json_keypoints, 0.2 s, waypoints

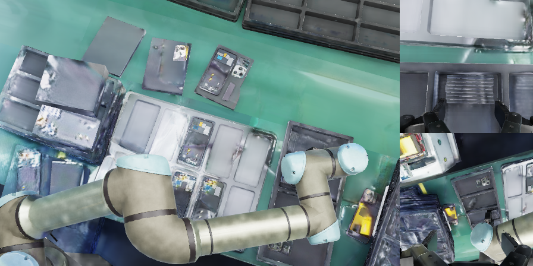R 374 -327 422, 47 0 -88, -2 100 -1, 88. L 668 -182 22, -8 20 -98, 94 34 0, 70. Camera 295 -78 1383, 22 15 -96, 58 -82 0
{"right": {"points": [317.5, -327.5, 527.9, 374.6, -381.1, 422.3, 372.5, -273.6, 421.4]}, "left": {"points": [677.6, -206.4, 138.7, 710.1, -166.6, 21.4, 626.0, -197.4, 21.8]}}

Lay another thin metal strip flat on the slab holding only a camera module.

{"left": {"points": [677.4, -206.3, 138.7, 704.8, -168.5, 21.4, 631.3, -195.4, 21.7]}}
